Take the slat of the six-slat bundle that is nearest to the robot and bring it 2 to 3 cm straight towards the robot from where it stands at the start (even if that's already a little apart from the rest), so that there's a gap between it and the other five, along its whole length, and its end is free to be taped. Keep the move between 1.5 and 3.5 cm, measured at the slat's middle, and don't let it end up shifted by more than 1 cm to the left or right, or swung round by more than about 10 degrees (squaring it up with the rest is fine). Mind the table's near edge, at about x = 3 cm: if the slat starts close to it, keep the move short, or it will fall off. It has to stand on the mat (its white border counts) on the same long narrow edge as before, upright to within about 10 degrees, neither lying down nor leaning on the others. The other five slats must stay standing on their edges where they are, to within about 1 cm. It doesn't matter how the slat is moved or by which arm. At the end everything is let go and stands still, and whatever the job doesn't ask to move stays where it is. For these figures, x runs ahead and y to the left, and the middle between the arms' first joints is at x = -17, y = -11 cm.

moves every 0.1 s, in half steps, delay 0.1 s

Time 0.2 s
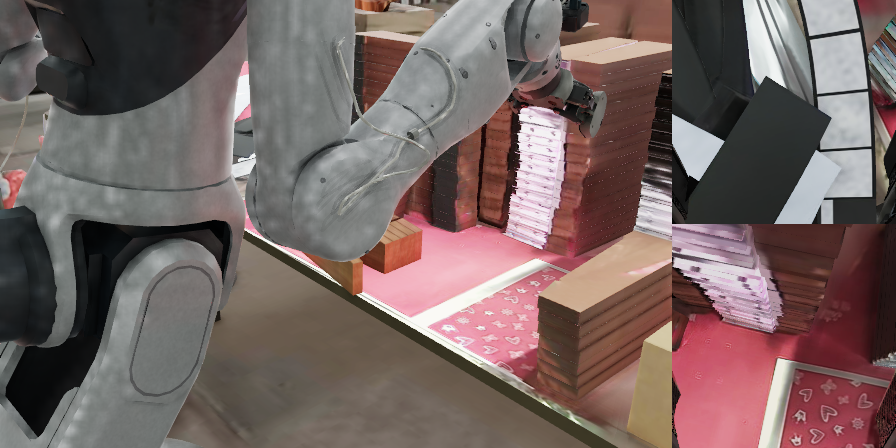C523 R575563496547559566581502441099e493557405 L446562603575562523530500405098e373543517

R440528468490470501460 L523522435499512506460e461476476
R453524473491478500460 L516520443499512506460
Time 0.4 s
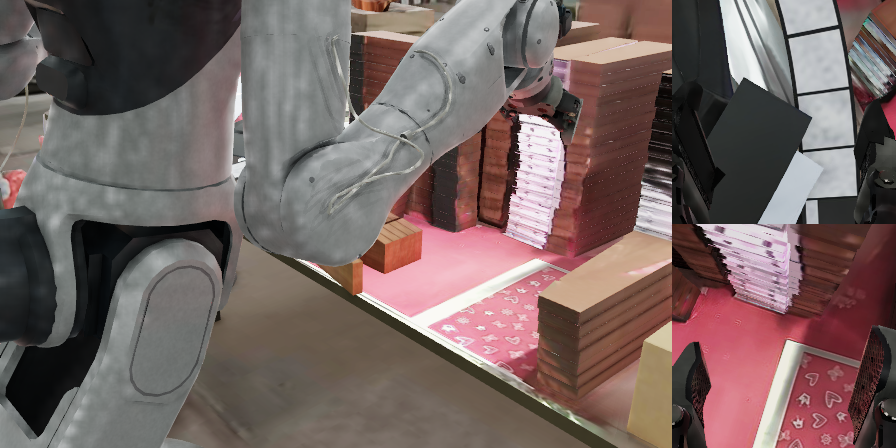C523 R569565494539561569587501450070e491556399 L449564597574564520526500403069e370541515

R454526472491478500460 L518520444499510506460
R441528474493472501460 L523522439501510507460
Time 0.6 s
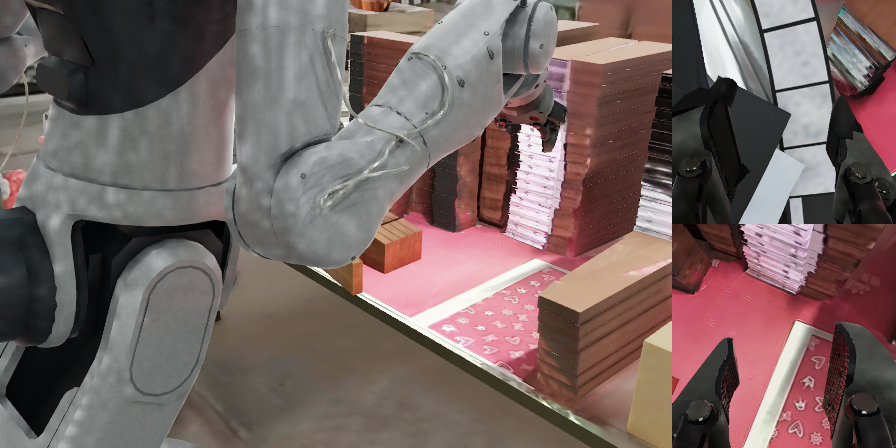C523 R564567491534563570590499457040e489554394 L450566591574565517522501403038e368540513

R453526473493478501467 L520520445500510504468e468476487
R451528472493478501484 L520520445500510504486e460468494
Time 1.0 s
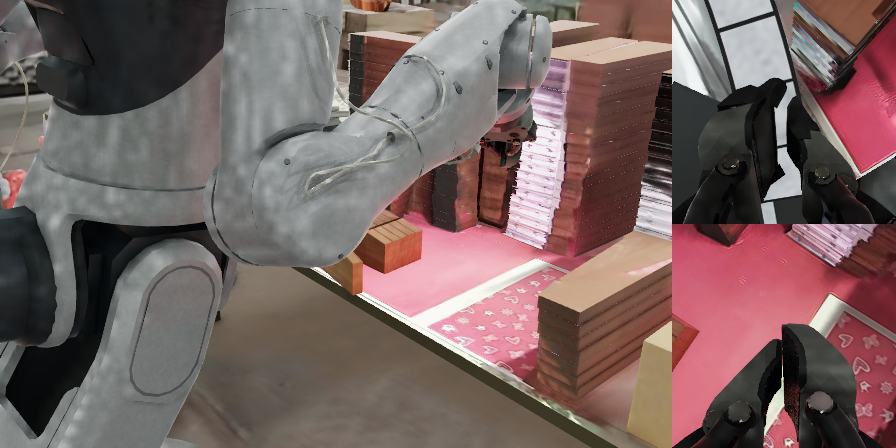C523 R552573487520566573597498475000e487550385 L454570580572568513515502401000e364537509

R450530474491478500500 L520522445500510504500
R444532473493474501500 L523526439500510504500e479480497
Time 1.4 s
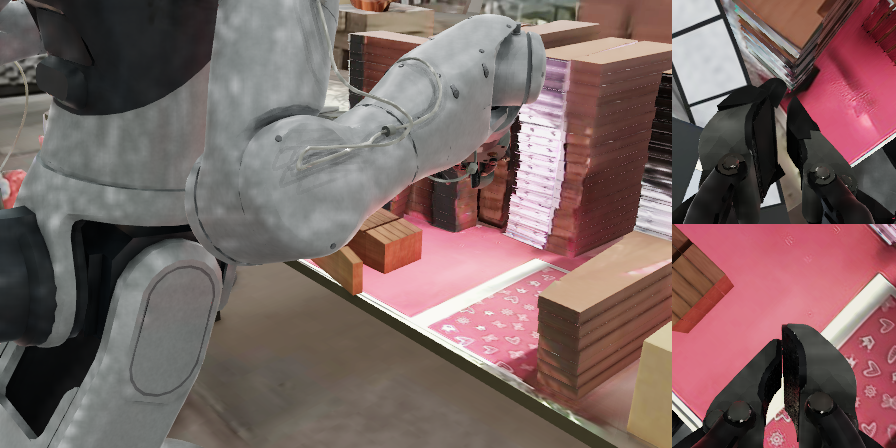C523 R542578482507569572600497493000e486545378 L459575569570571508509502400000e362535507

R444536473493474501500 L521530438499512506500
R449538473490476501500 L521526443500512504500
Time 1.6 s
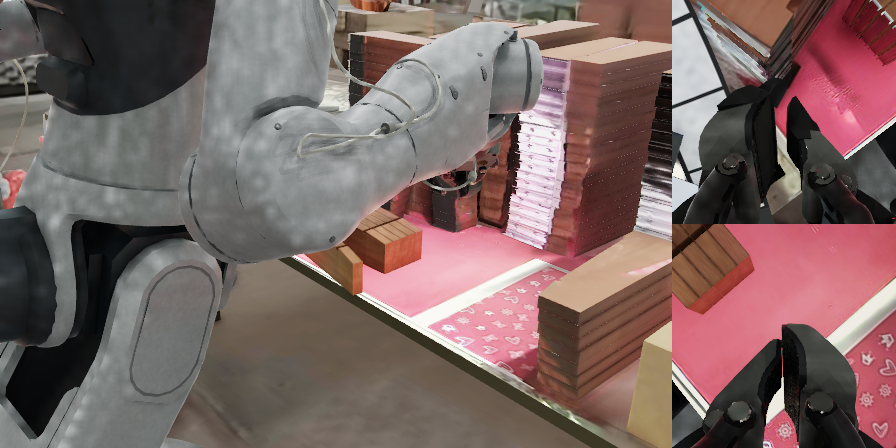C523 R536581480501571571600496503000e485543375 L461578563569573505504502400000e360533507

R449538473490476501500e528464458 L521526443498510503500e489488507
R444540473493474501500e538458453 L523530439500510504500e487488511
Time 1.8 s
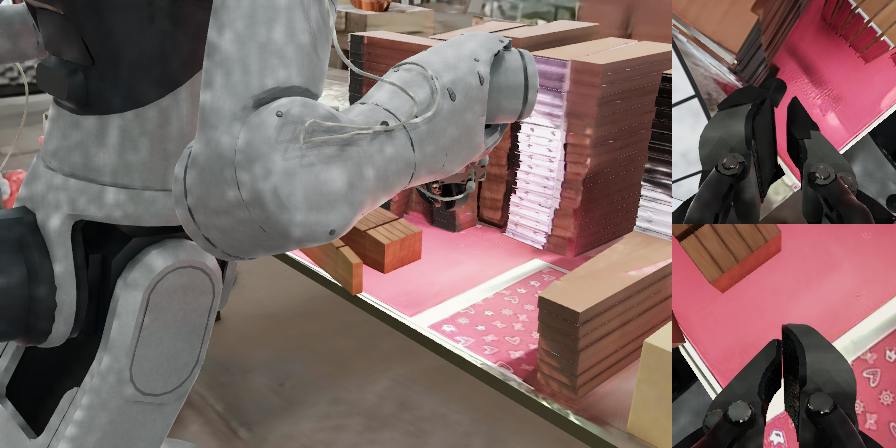C523 R531585478495573569599497511000e486541371 L463581558568574502501502400000e360533506

R446542470490474501500 L517532441499512506500
R445542471490474501500 L519530442497512505500
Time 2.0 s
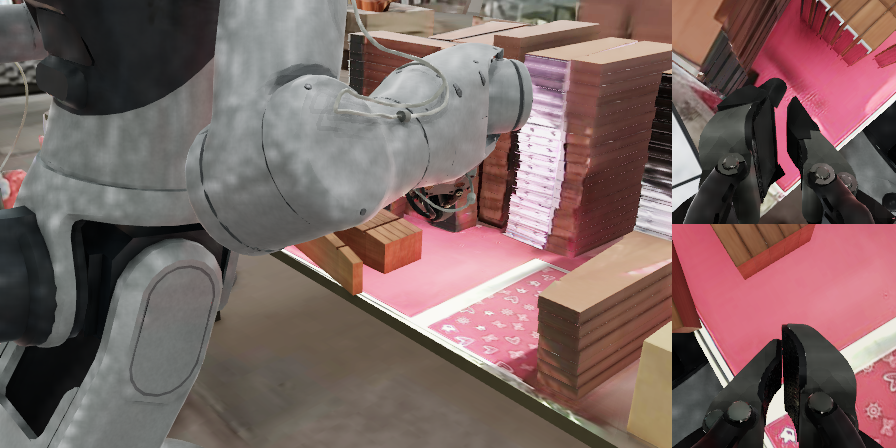C523 R526588475488574566598497520000e489537367 L465584552566575500497502400000e359532507

R449538476493476501500e541468473 L521528447500510504500
R453536478493478501500e552462472 L518528453500508504500
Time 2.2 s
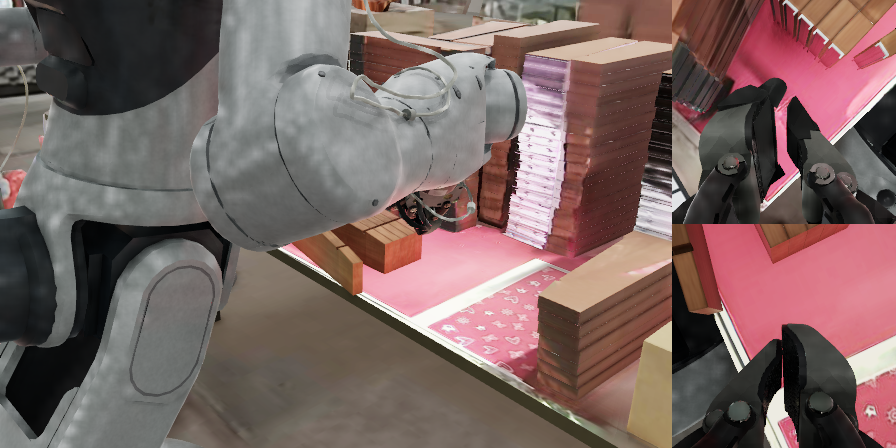C523 R521592473483576563596498529000e492535365 L467587546564576497493502400000e360533506

R467528477493482501500 L514518467498506503500
R473522483495488502500 L512514475e501502510
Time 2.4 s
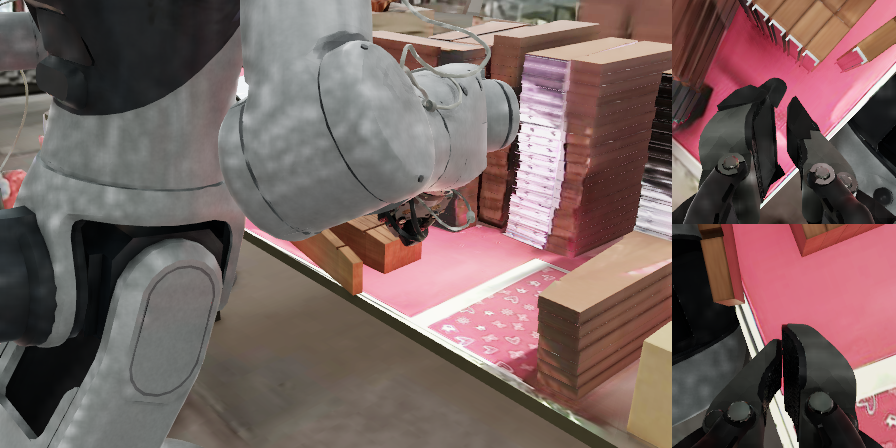C523 R516595471478577560593499536000e496531363 L468589542563577495490502401000e360533506

R477520487496488500500e538478489 L510516478499504502500e500500509
R478518490497490501500e545474489 L507516476501506503500
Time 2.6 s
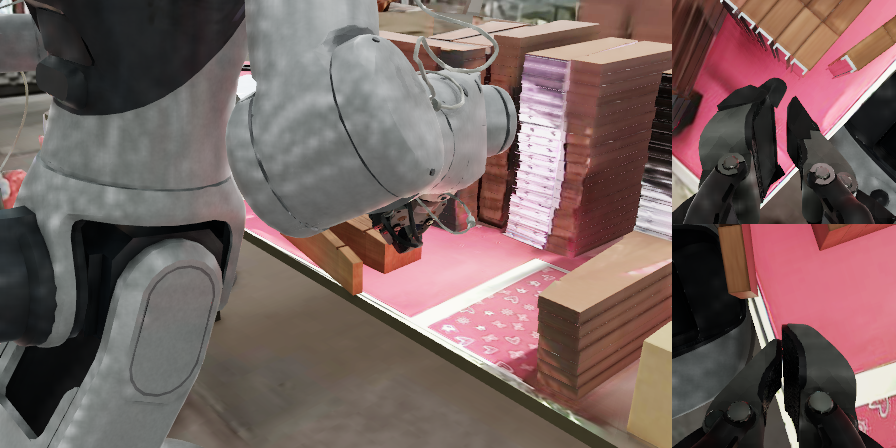C523 R514597470476578558592499539000e498530362 L469591540563578494489501401000e361534507

R485516487497490498500 L505512482
R487512490497492501500 L506508485500502500500
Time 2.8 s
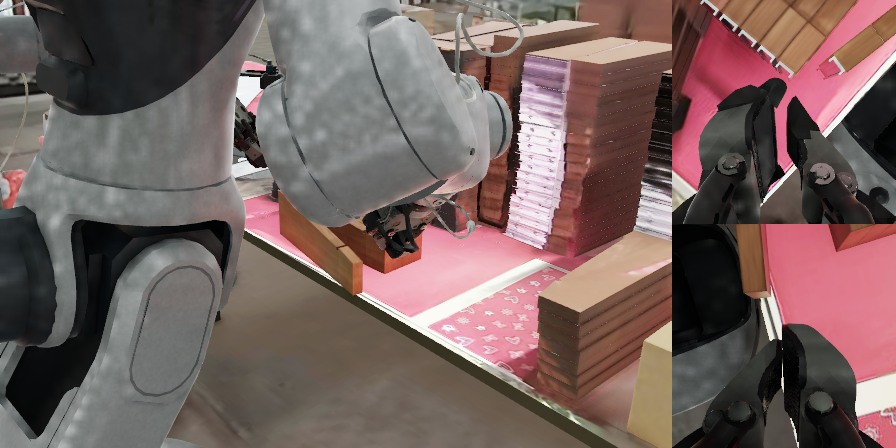C523 R512598469474578557591500542000e502528361 L470592538562578493487502401000e361534507

R488508493 L504508489
R491508495498496499500e531484497 L503506490499502502500
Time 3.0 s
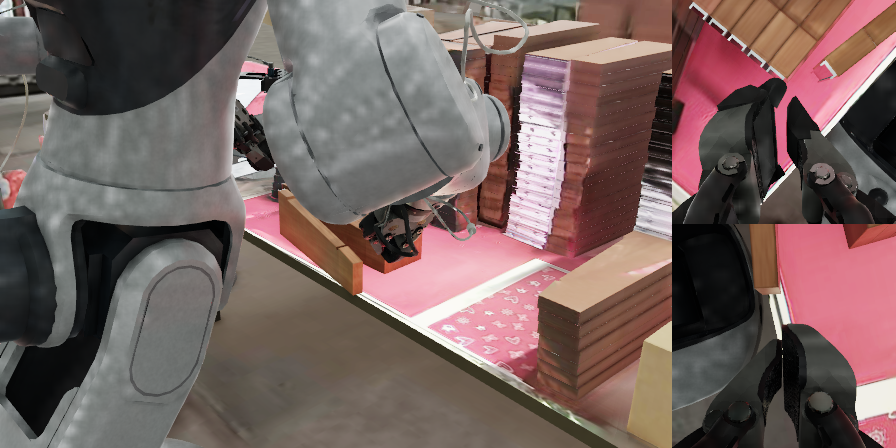C523 R511599468472578556590500544000e504527361 L470593536562578493487502401000e361534507

R490510494e536482497 L505506491
R491508492497492501500 L505506491
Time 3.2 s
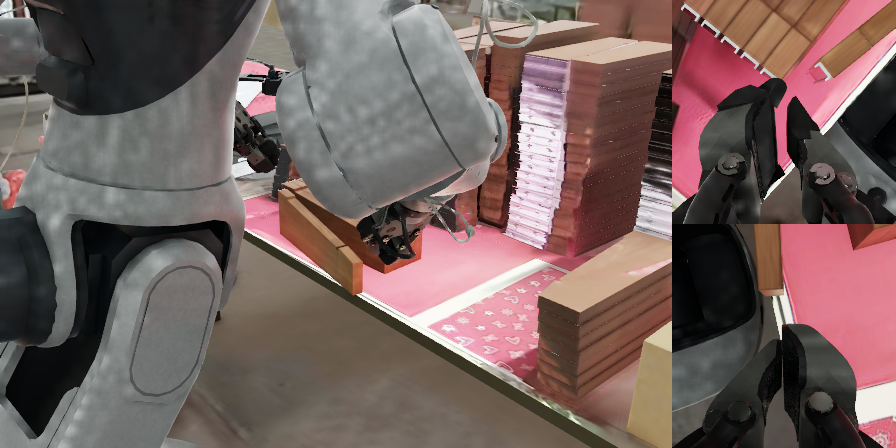C523 R510600468472579555589500545000e506526361 L471593535561579492486501401000e362534507

R492508493497494501500 L503506490
R499504497 L503504495
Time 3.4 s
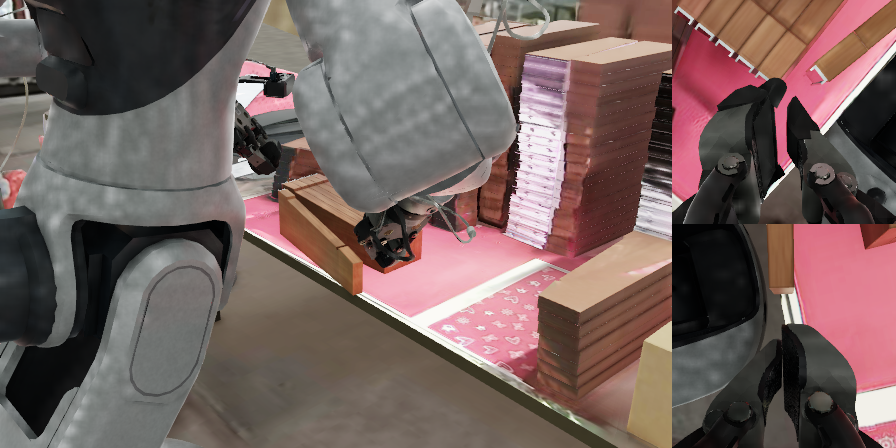C523 R509601467471579554588501547000e508525361 L471594535561579492486501401000e362535506

hold
hold
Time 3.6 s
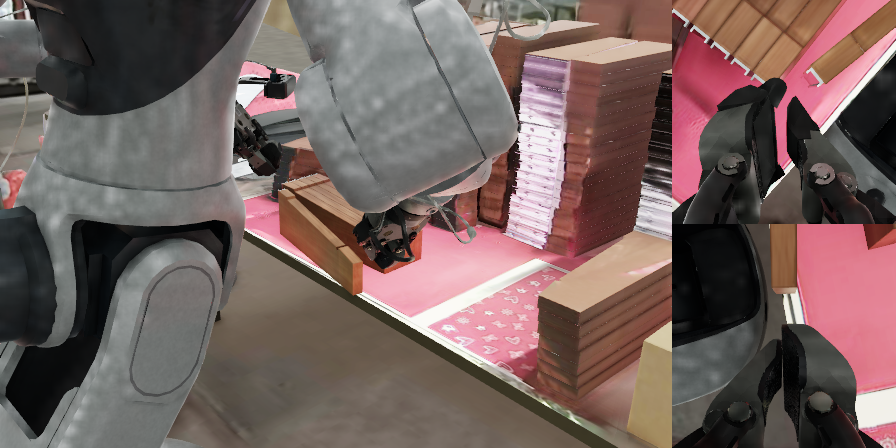C523 R508601467470579554588501548000e508525361 L471594534561579492486501401000e362535506

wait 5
R497522501491498495500 L492522491501500510500
R497542501483498490500 L484544484503500520500
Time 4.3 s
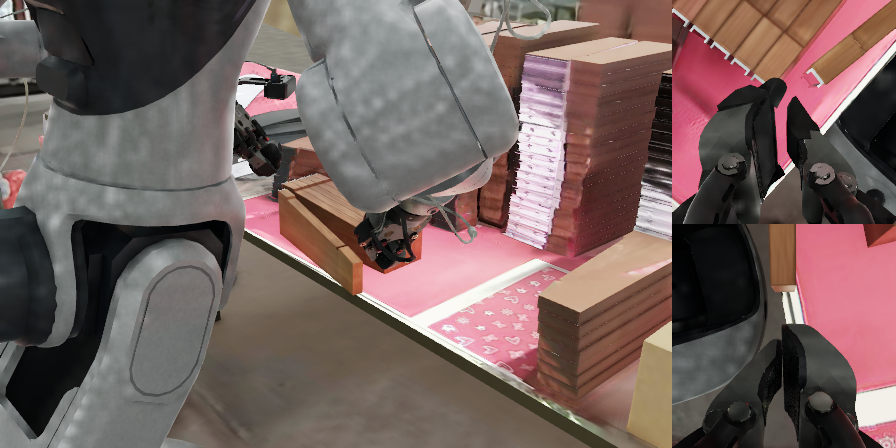C523 R509602467471580552588501548000e508526361 L471595534560580493486501401000e362535506

R498526508490500494500 L490530485501500514500
R499520511494500494500 L499526490501500510500
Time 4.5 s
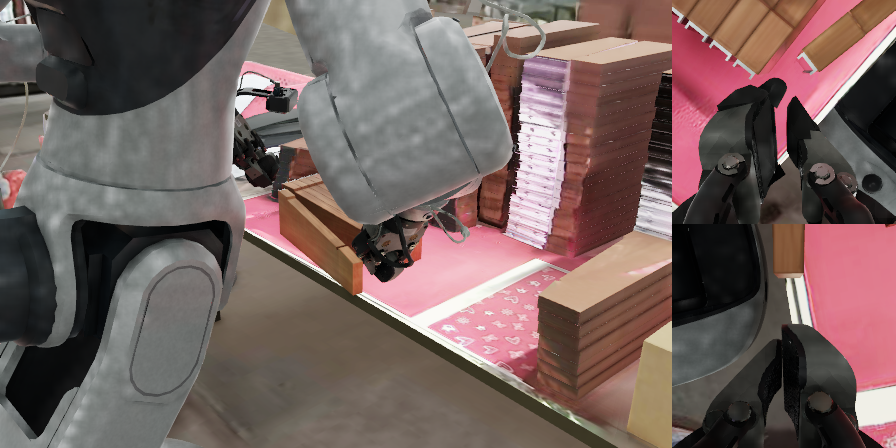C523 R508606466473584546587501549000e508529363 L469599532554584493486501401000e363536506

R499528506492498493500e508518518 L497532494500498512500
R493530508493498496500e510518519 L498532492500498512500
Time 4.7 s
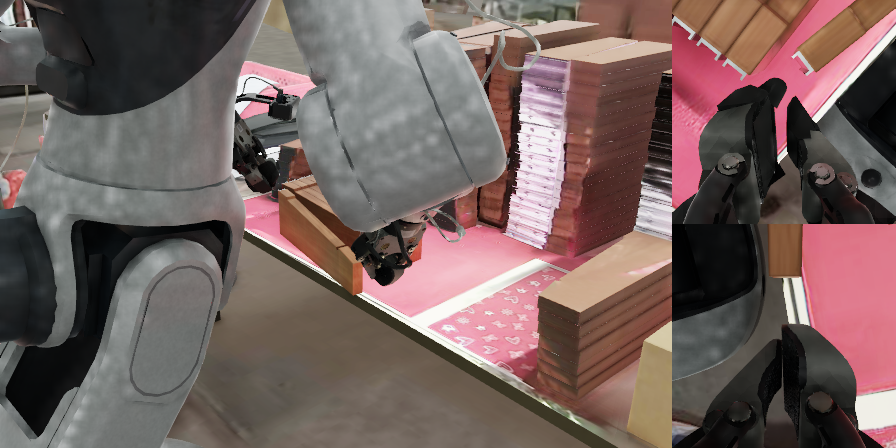C523 R508609467475586544587500549000e508531365 L469602532551586494486501401000e365537506

R499524506493500496500 L498526495501500510500
R500518504495500497500 L498522495501500507500
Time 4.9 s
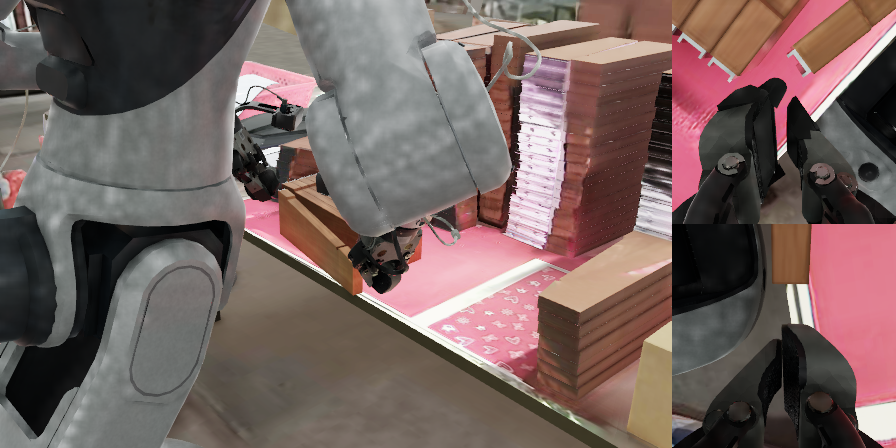C523 R508612467476588541587501550000e509532367 L469605531548588495487501401000e366539505

R499514506497500498500 L499518497
R500512504497500498500 L499514497500500504500
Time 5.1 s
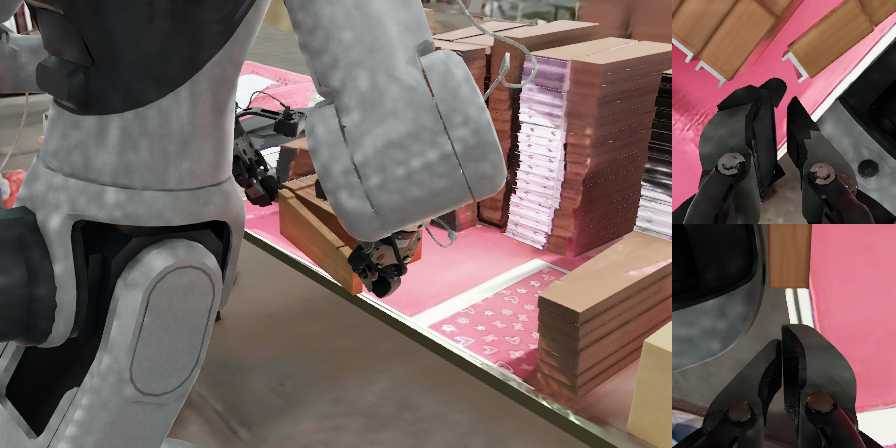C523 R508614467477589539587501550000e509534368 L469608531546589495487501401000e367539506

R497510505497500498500 L499512497500500504500
R498510503 L500510500502500505500
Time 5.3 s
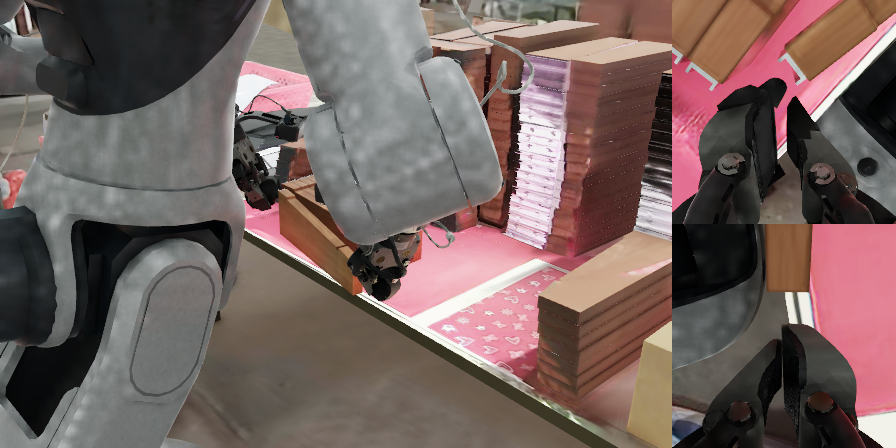C523 R508615467477590538587501550000e508535369 L469609530545589495487501401000e368540506

R497510505498500499500 L498512499
R500510504497500498500 L501512498501500503500
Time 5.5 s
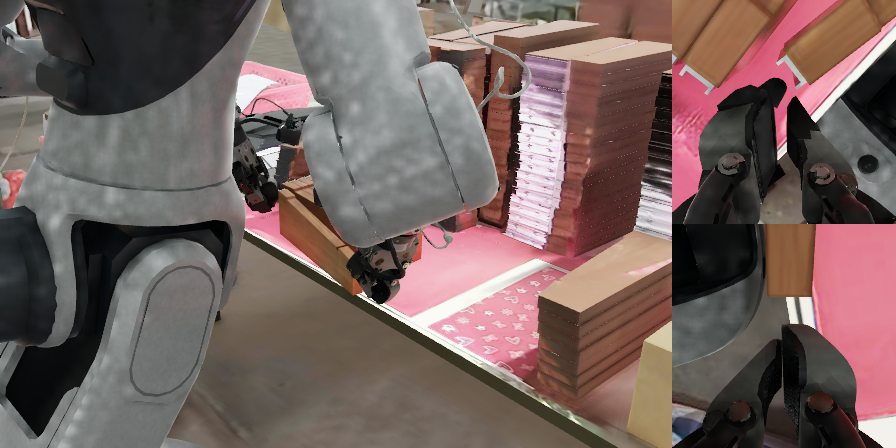C523 R508616467478590537587501550000e508536369 L469610530543590495487501401000e369540506

R498506503e509502505 L499508497
R500502504e509498500
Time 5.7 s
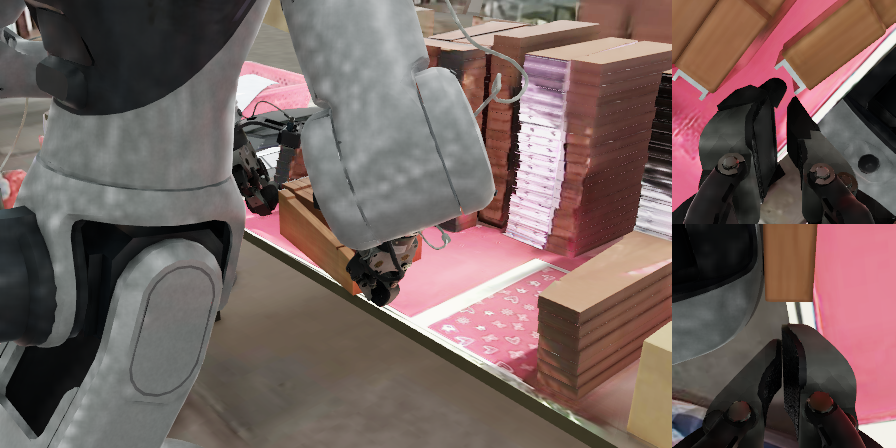C523 R508617468478591535587501550000e508537370 L469611530543590496487501401000e369541506

hold
hold
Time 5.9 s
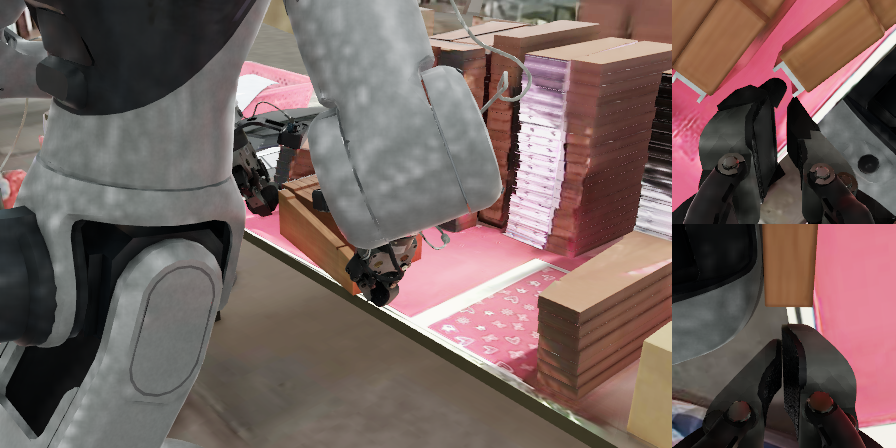C523 R508617468479591535587501550000e509537370 L469611530542590496487501401000e369541506

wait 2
R497496505 L502500497
R495496509503498499500 L507498492499498502500
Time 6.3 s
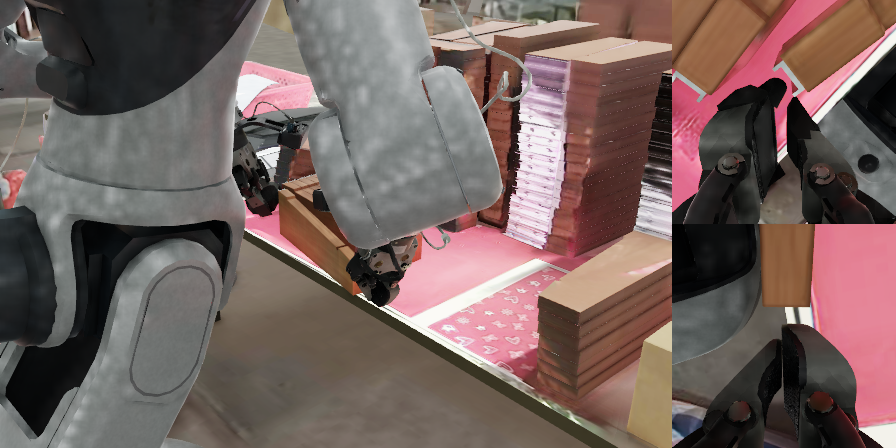C523 R508617468479591535587501550000e509537371 L469611530542591496487501401000e370541505

R492496514 L509498489
R491496516 L511496488
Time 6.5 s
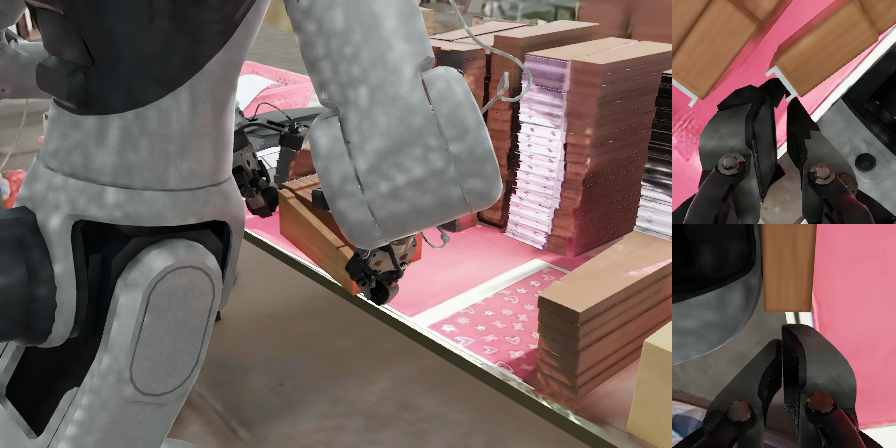C523 R507617468479591536586501550000e509537371 L469611529541591496488501401000e370541505

R489494515 L508496486
R490494513 L505494487
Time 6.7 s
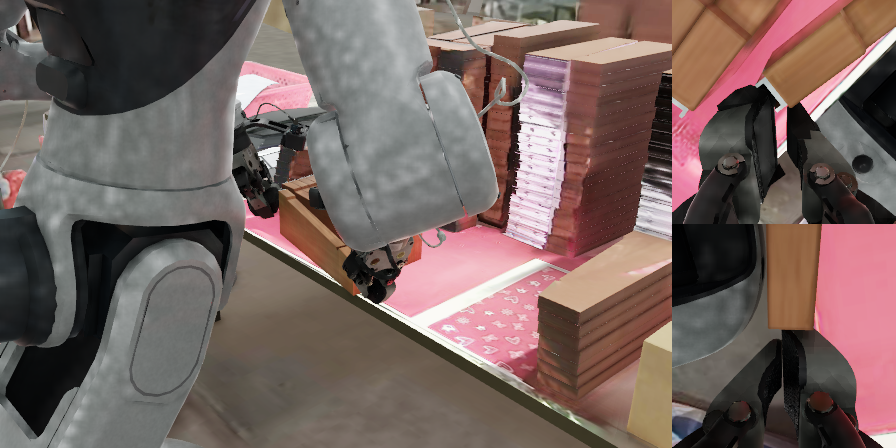C523 R507617469479591536586500551000e509538371 L470611528541591496488501401000e371542504

R490488513 L505490487
R491484511 L505486487
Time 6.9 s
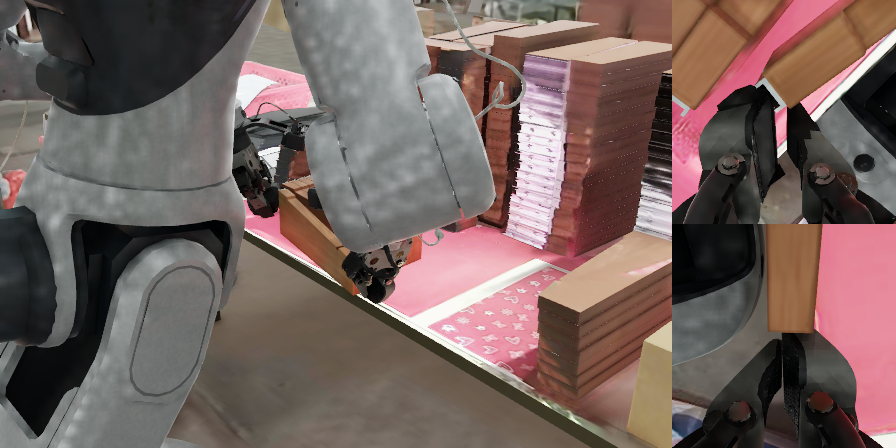C523 R506617469479591535586500551000e508538372 L470611528541591497489502401000e371542504

R491482511503498502500 L501486482497498498500
R492484509503494502500 L495490476497496498500
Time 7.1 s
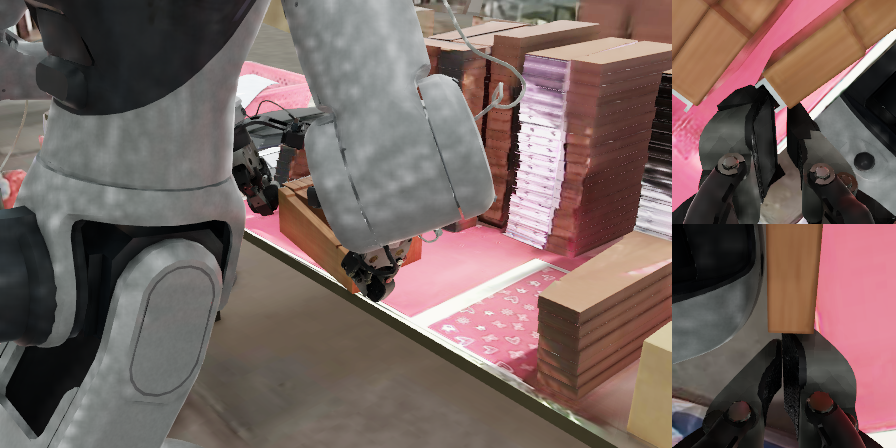C523 R506616469480592534586500551000e508538372 L469610528540591498489502401000e370541503

R493488508503490502500 L489494471498494496500
R493490508503490502500 L488494468498492496500
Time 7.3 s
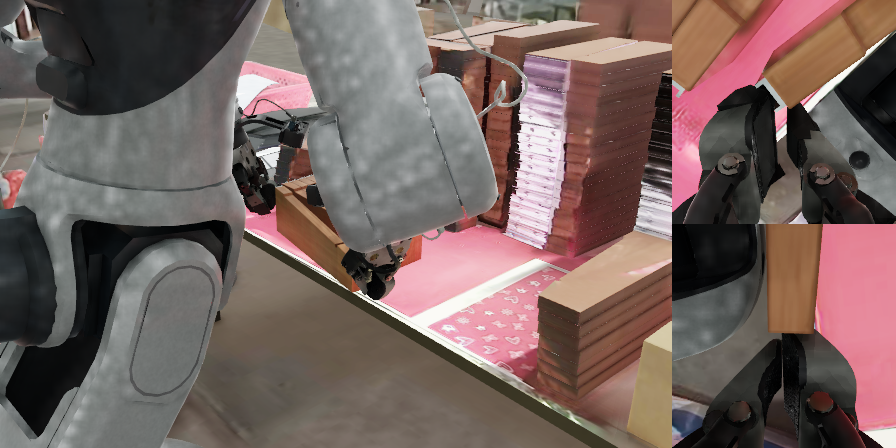C523 R506616469479592534585500553000e509538372 L468609527541591499492502400000e369540502

R492492507503492502500 L489496471497494498500
R491494508503494502500e521494503 L494496474495496497500
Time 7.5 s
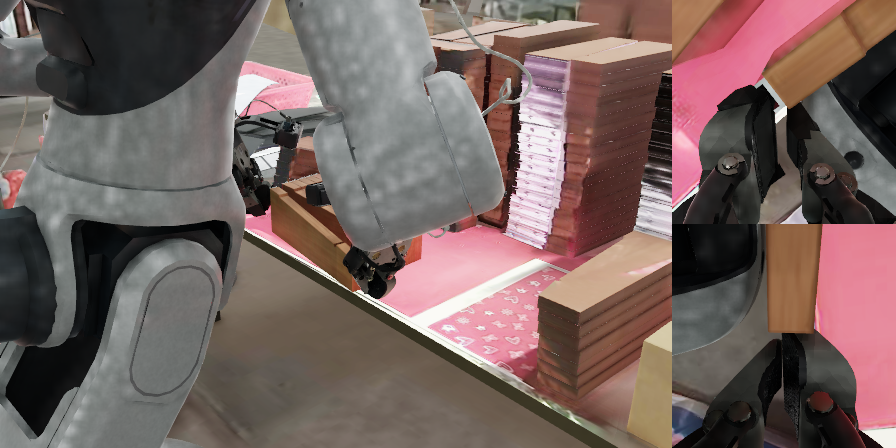C523 R506616469478592533583500556000e510538372 L466609526541591501495503400000e367538500

R491494508502494504500e523492504 L498498476
R491494508502494504500 L499498477498498496500
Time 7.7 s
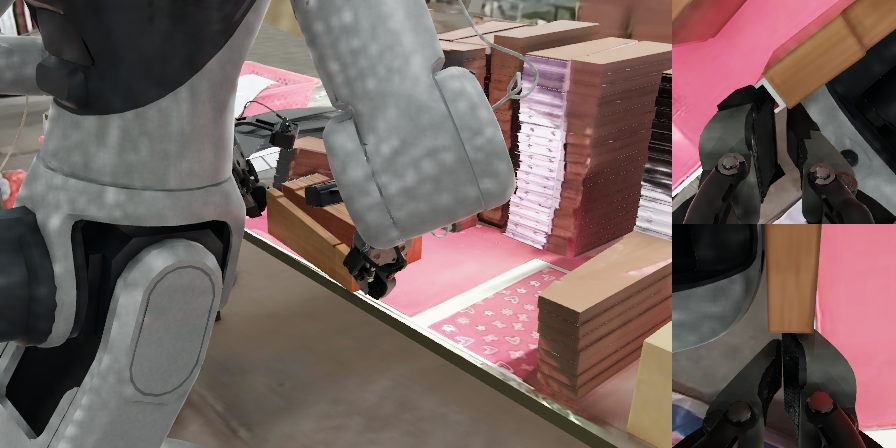C523 R506616469477592532582500557000e512537372 L465610524540592501497502400000e366537498

R491494508505496503500 L502496480
R491498508505496503500 L503498479495500497500
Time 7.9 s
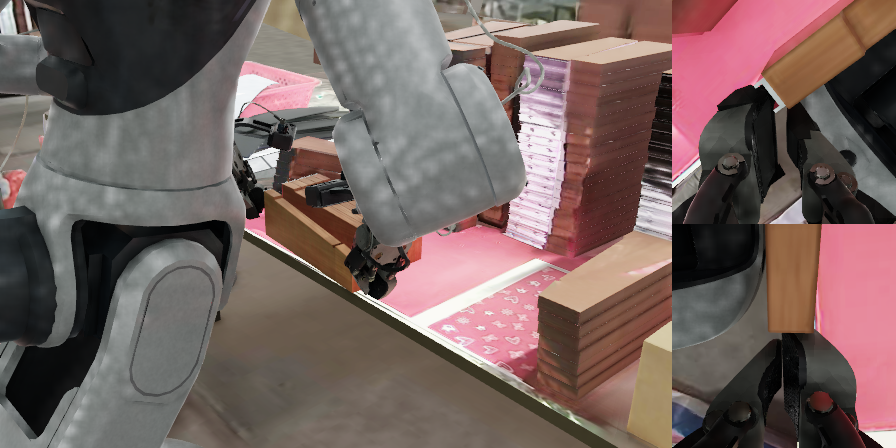C523 R507616469476592532581500559000e513537373 L464610524540591502499503400000e365536497

R489500507 L506502481495500497500
R491502508 L507504483
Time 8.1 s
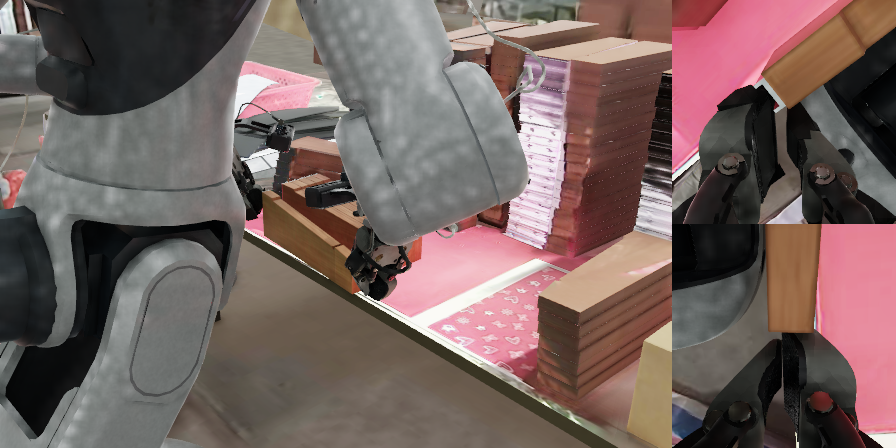C523 R507616469476592532580500559000e514537373 L463610523540592502499502400000e365536497

R490502510e515498506 L506504485
R490498510e515498506 L508500486
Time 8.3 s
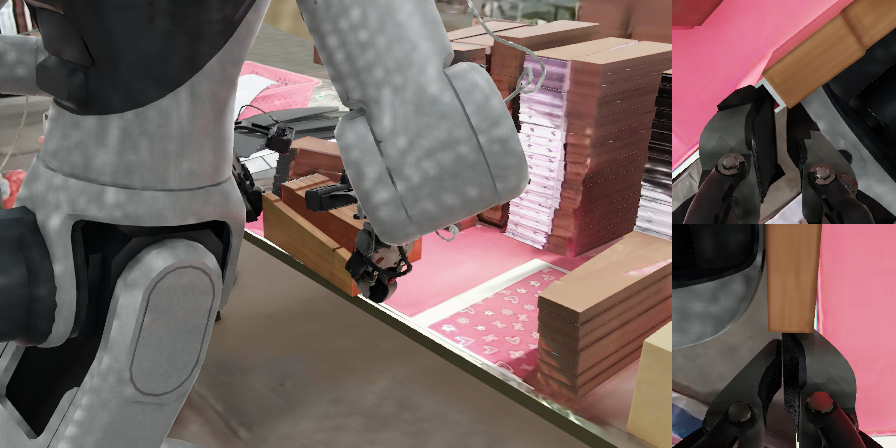C523 R507617469476592532580500559000e514536373 L463611523540592502500502400000e365536497

R489494507 L509498484
R489494507 L509498484
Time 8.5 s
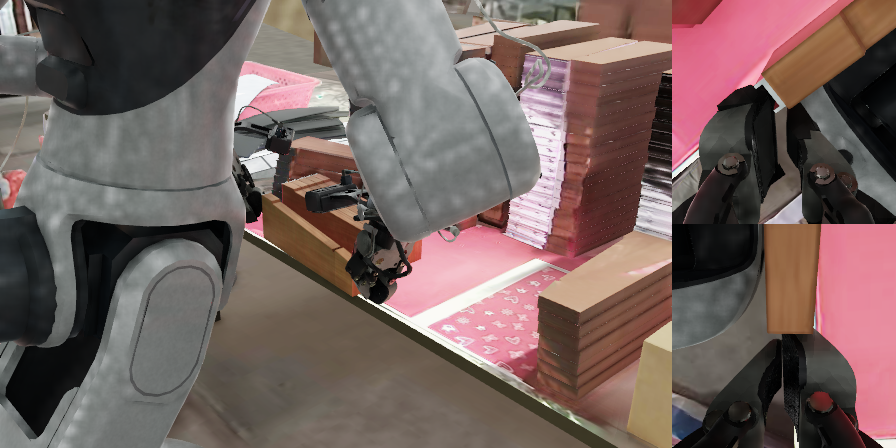C523 R507617469476592532580500560000e516536373 L463611523540592502500502400000e365536497

R488494509 L508498486
R488494509 L508498486
R488494509 L508498486
R488494509 L508498486
R488494509 L508498486
R492494507 L507498488
R493496505 L505498491
R495496504 L504500493
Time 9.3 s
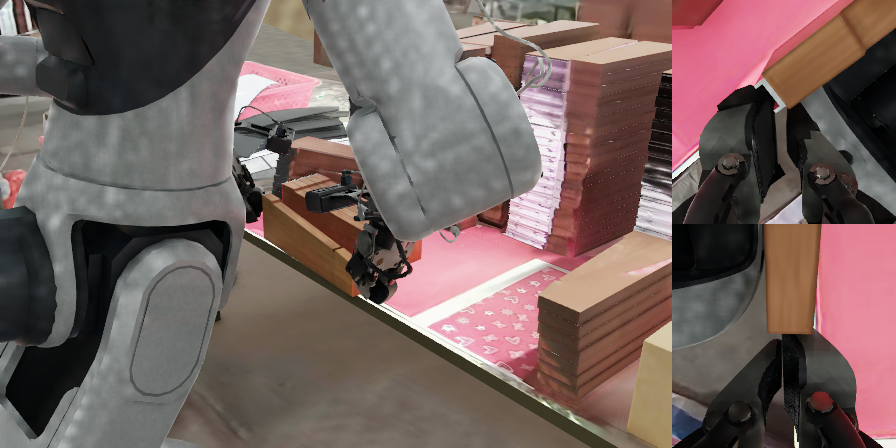C523 R507617469476591533580500560000e516536373 L463611523540591502500502400000e365536497

R495496504 L503500495
R496496502 L503500495
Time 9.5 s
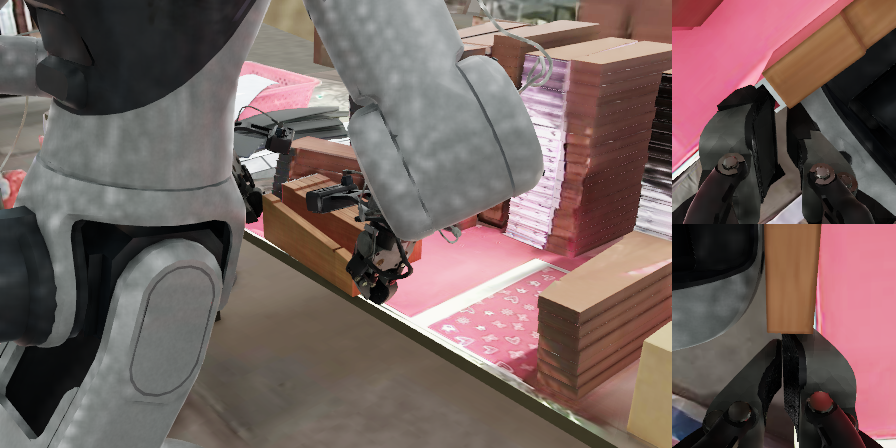C523 R507617469476591533580500560000e516536373 L463611523541591501500502400000e365536497

R496496502 L502500497
R497498501e513494501 L501500498
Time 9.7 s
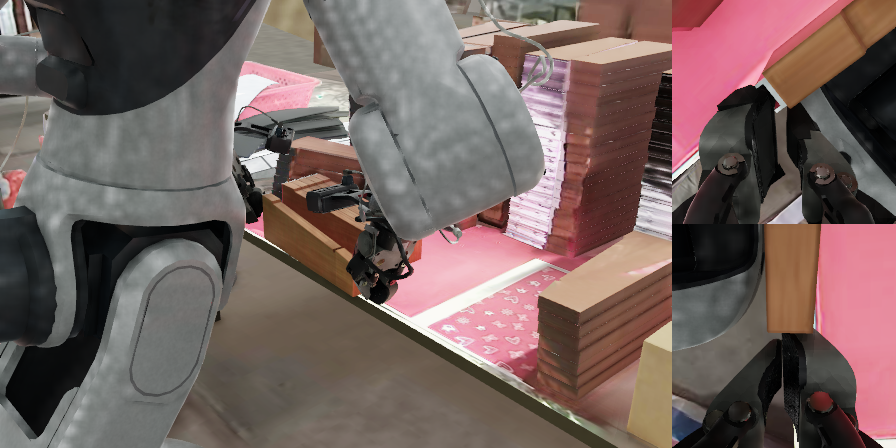C523 R507617469475591533580500560000e516535373 L463611523541591501500501400000e365536497

Re513494501
R500498500 L502500501
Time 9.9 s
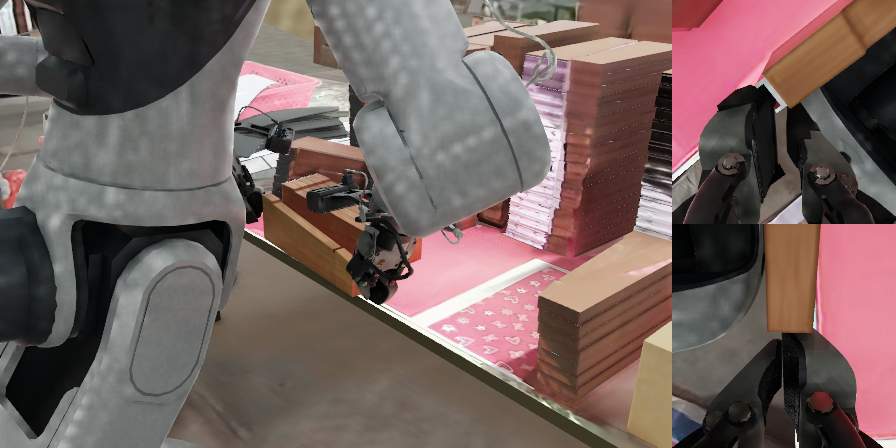C523 R507617469475591533580500560000e517535372 L463611523541591501499501400000e365536497

hold
R505496496 L495498509
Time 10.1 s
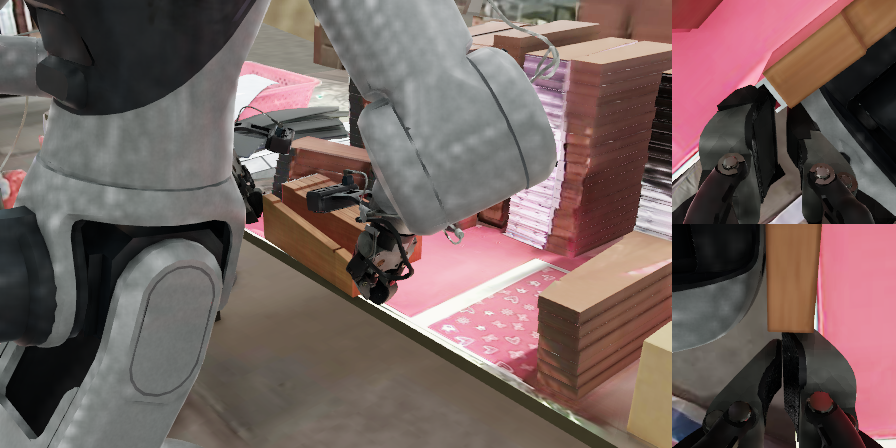C523 R507617469475591533580500560000e518534372 L464611523541591500499501400000e365536497

R510494490 L489496515
R511478488503500502500 L490476517501500494500
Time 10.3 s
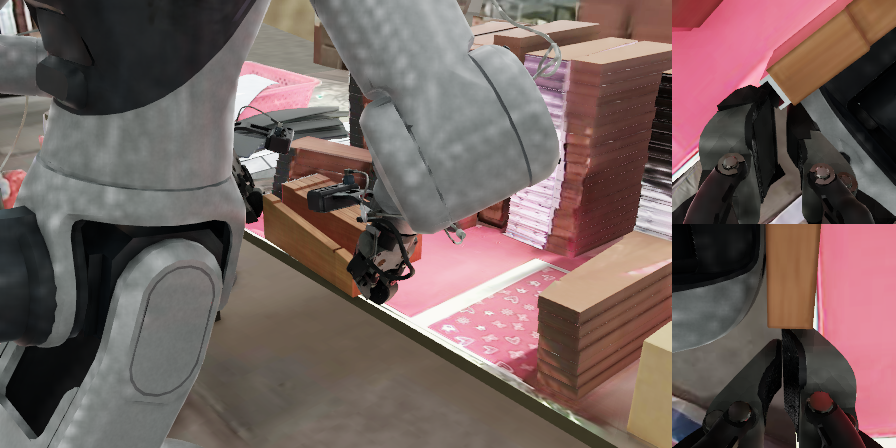C523 R507617468474591534580500560000e518533372 L463611524541591500499500400000e364536497

R507460492508500507500 L495458513501500489500
R506440494511500509500 L495436513500500484500
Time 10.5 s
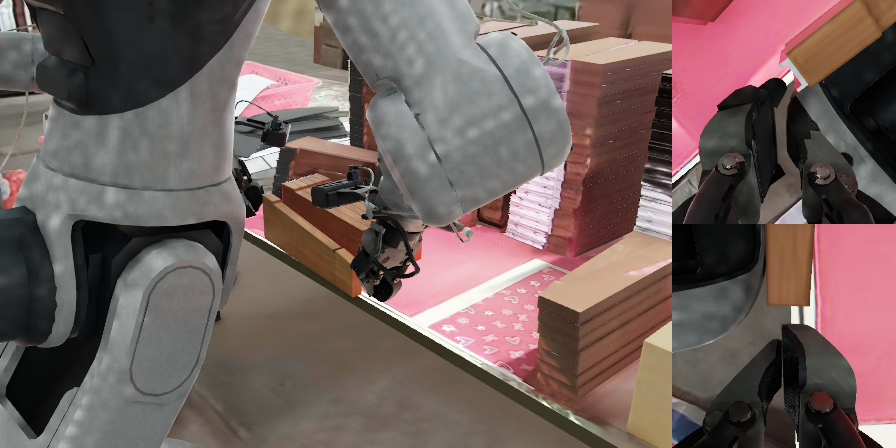C523 R508614467473589536580501560000e520531370 L462608525544590500499501400000e363534498

R507426492516498509500 L498422512500500479500
R507434492516498509527 L496430511502500480527
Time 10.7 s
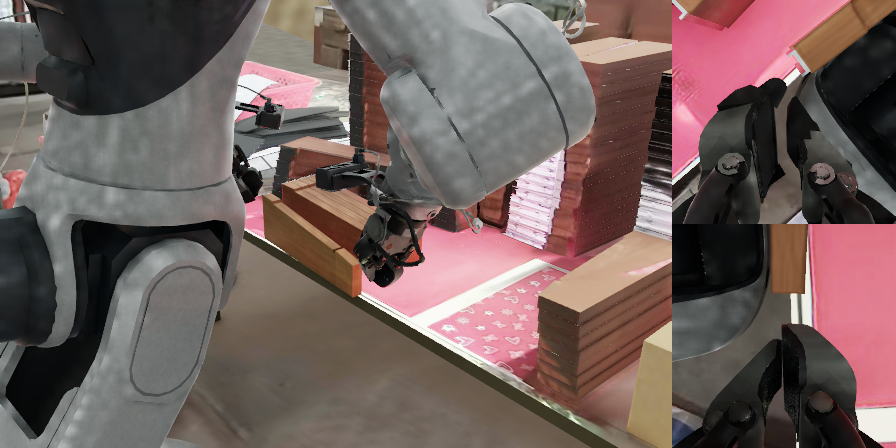C523 R508607467469586540580501560000e522525367 L462601526550587500499500400000e359531497

R505450491513500510527 L497446505501500482527
R503470495509500508540 L496466502501500487540
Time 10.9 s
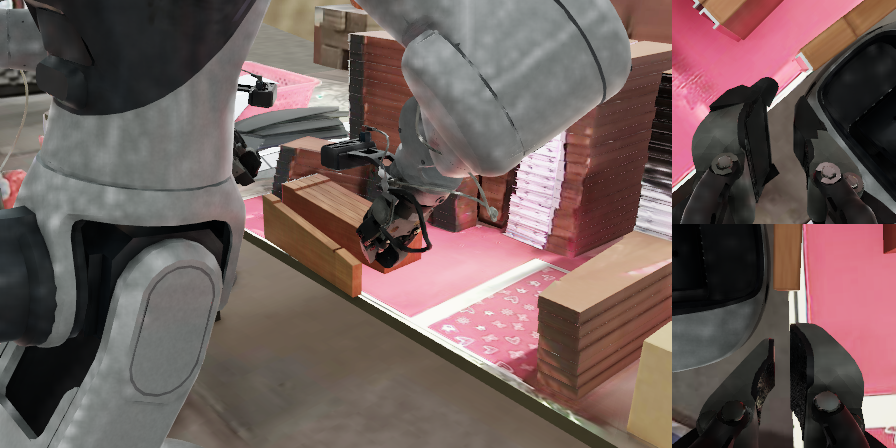C523 R508601467466582545580501560015e525519365 L463594527556583500500501400015e356527497

R503484495507498504531 L497480501500500491531
R502494497503500502520 L497492501500500496519
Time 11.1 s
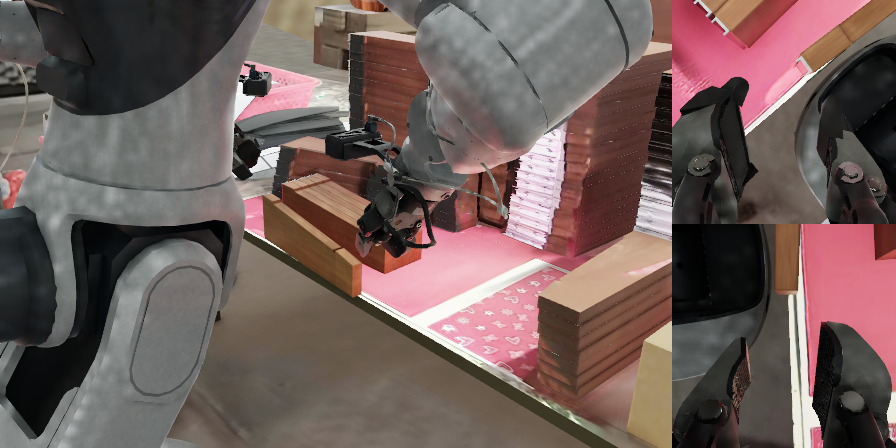C523 R509598467463580548580501560041e527515364 L462591527560580501500501400041e354524496

R502500497500500500506 L499496502499502497506
hold
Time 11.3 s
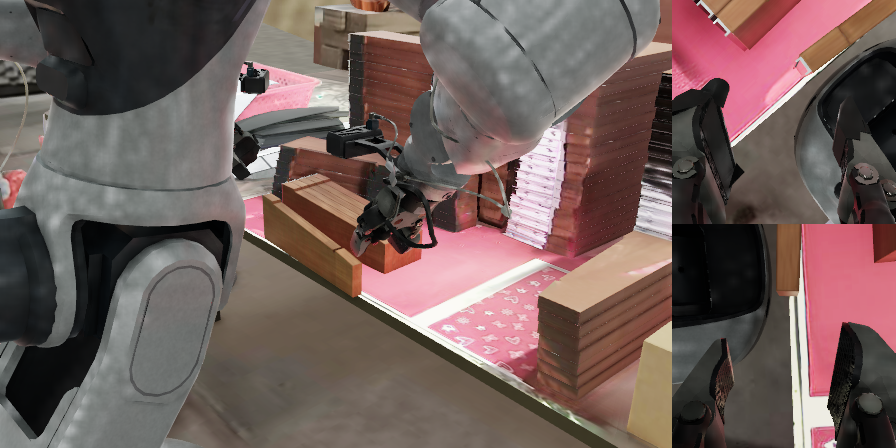C523 R509597466463579549580501560053e527514363 L462591527561579501500501400053e353523496

hold
hold
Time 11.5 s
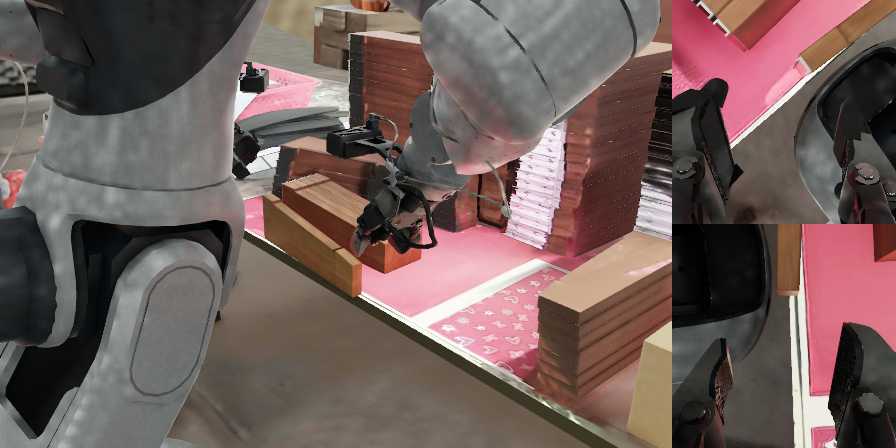C523 R509597466463579549580501560053e527514363 L462591527561579500500501400053e353523496

hold
hold
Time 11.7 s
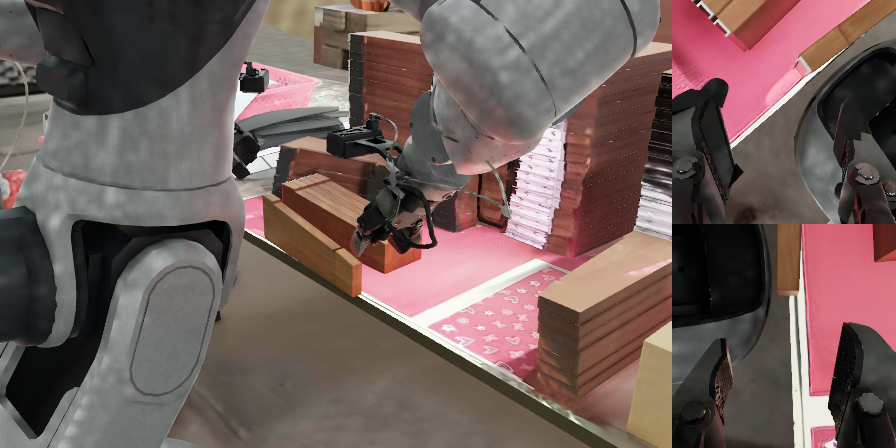C523 R509597466463579549580501560053e527514363 L462591527561579500499501400053e353523496

hold
hold
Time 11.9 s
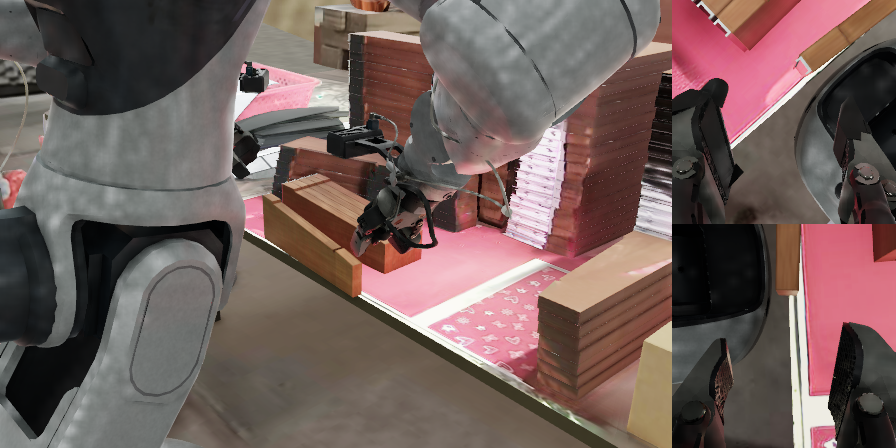C523 R509597466463579549580500560053e527514363 L462591527561579500499501400053e353523496

hold
hold
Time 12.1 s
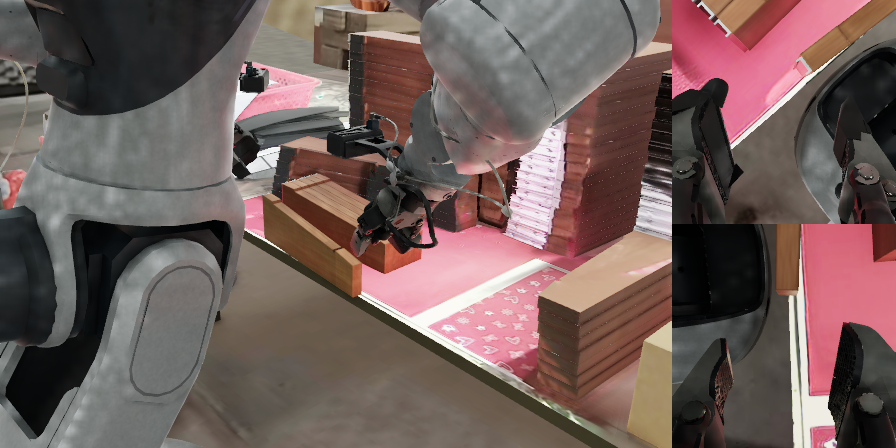C523 R509597466463579549580500560053e527514363 L462591527561579500499501400053e353523496

hold
hold
